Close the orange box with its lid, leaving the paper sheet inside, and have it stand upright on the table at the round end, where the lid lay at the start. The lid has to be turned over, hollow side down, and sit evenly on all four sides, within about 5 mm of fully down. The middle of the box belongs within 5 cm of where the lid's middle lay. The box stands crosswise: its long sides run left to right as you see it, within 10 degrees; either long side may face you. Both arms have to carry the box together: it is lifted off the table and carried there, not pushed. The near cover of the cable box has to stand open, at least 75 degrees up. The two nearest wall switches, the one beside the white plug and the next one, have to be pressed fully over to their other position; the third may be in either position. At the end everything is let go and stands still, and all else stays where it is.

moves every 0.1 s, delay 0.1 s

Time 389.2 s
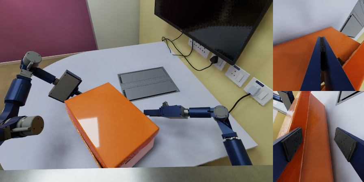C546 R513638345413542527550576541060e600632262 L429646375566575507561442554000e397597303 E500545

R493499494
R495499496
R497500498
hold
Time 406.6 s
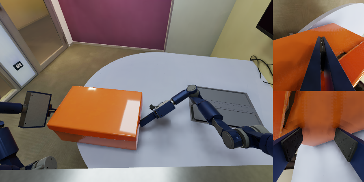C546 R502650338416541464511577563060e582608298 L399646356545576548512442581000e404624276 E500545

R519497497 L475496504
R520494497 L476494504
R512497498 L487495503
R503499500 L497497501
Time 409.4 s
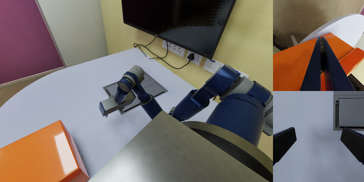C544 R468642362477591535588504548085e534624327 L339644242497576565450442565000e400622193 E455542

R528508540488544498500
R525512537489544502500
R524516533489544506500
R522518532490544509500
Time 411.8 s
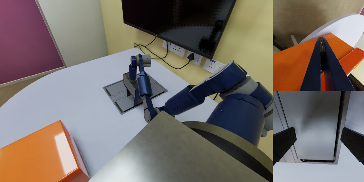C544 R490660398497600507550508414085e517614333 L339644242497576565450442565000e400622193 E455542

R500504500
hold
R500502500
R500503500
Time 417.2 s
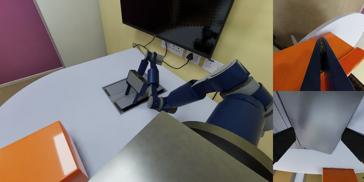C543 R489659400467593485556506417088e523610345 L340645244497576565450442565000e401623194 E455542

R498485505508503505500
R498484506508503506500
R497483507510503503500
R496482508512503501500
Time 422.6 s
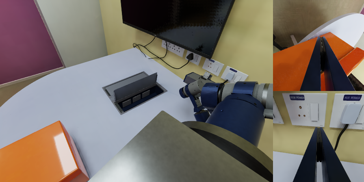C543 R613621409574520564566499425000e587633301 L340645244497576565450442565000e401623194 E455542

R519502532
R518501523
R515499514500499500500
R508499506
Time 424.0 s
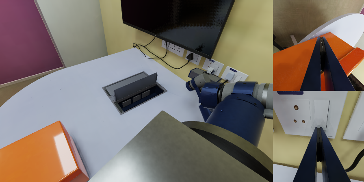C543 R623622422573520565567499426000e593631309 L340645244497576565450442565000e401623194 E455542

R504499503
R503500502
R500500500
hold
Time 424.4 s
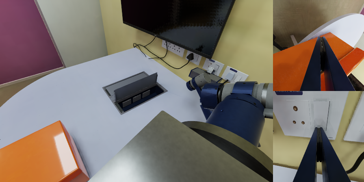C543 R622621422573520566567499426000e594629309 L339644242497576565450442565000e400622193 E455542

R500500500
R500500499
hold
R492500494
R485500488
R488501475
R493500465
R506501457500501500500
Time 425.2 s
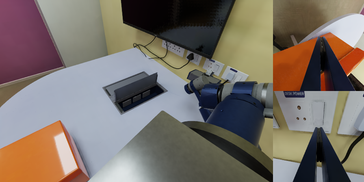C544 R617621415572520566568499426000e593629303 L339644242497576565450442565000e400622193 E455542

R518500451500503500500
R527501455500506500500
R532501460500508500500e513488471
R531500477499507500500e518488486
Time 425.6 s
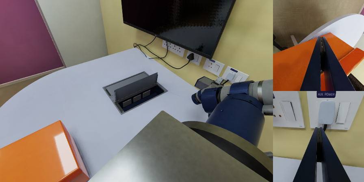C544 R626621396576520562563500422000e597627287 L339644242497576565450442565000e400622193 E455542

R530499493499505500500
R524499504
R518500509
R509499505e514492504
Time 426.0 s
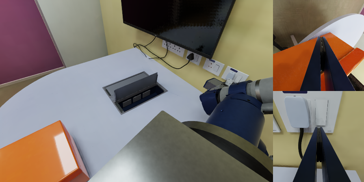C544 R638621393580521556558499418000e603623285 L339644242497576565450442565000e400622193 E455542

R502499501e510493502
hold
hold
hold
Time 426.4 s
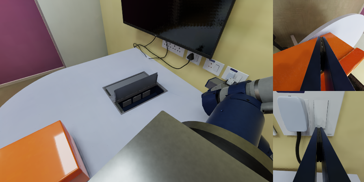C544 R640621394580520556557499418000e606621286 L339644242497576565450442565000e400622193 E455542

R502500500
R504500500
R504500500
R505500500e515490502
R504500500e518488503
R504499502
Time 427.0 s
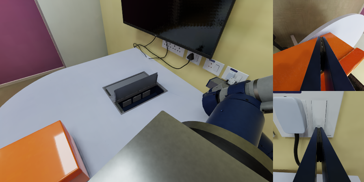C544 R641621394580520556558500418000e609619287 L339644242497576565450442565000e400622193 E455542

R504499503
R502500501
R502500501e510492503
R500500500
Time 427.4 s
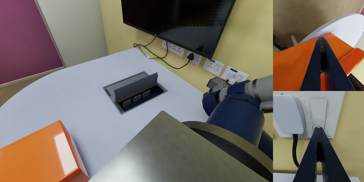C544 R642621394580521556558500418000e612618287 L339644242497576565450442565000e400622193 E455542

R500500500
hold
R500499499
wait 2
R492500495
R484500490
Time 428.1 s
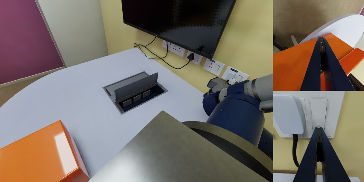C544 R642621394580520556558500418000e613616288 L339644242497576565450442565000e400622193 E455542

R475500486
R469499484500499500500
R462499492501495500500e495503500
R457500500501493500500e495503504
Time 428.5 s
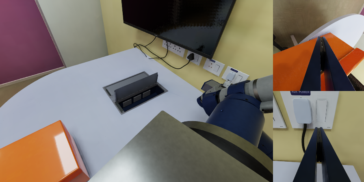C544 R630621389579520558559499419000e610619286 L339644242497576565450442565000e400622193 E455542

R463500504500493500500
R469499507500493500500
R484499504500496500500
R497499501
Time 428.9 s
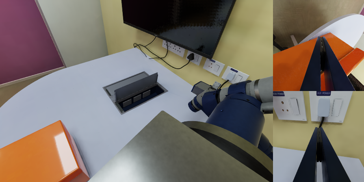C544 R616622390573520565567500426000e608620288 L339644242497576565450442565000e400622193 E455542

hold
hold
R500499499500500500540 L500500500500500500540
R500499499500500500540 L500500500500500500540
R500500500500500500540 L500500500500500500540
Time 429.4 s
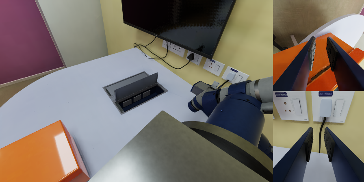C544 R615622390573520566567500426030e607621288 L339644242497576565450442565030e400622193 E455542

R500500500500500500540 L500500500500500500540
R500500500500500500531 L500499500500500500530
R500499500500500500511 L500499500500500500511
hold
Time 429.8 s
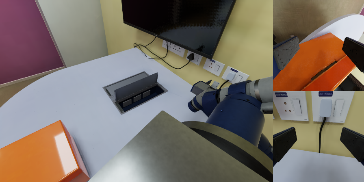C544 R615622390573520566567500426085e607621288 L339644242497576565450442565084e400622193 E455542

hold
hold
hold
hold
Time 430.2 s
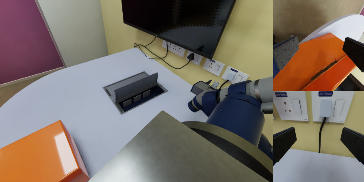C544 R615622390573520566567500426085e607621288 L339644242497576565450442565085e400622193 E455542

hold
hold
hold
hold
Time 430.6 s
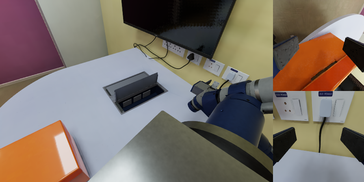C544 R615622390573520566567500426085e607621288 L339644242497576565450442565085e400622193 E455542

hold
hold
hold
hold
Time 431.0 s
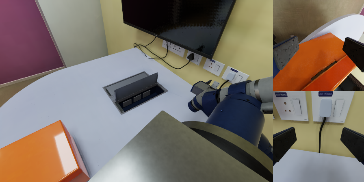C544 R615621390573520566567500426085e607621288 L339644242497576565450442565085e400622193 E455542

done
